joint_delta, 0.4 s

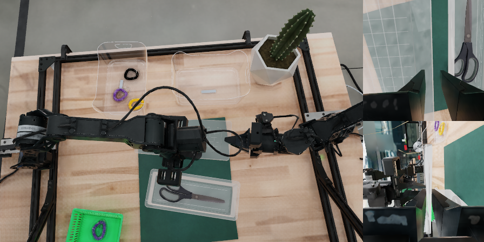R joints 18 72 12 45 29 97, -21 -130 158, 20 96 -21, -5 -20 -98, 7. L joints -4 118 103 -61 2 6, -49 16 141, -6 -24 -97, -98 21 1, 17. Camera -197 16 966, 29 -2 -96, -9 -100 -1

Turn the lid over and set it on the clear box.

R500500500500500500493 L501496511484500501501
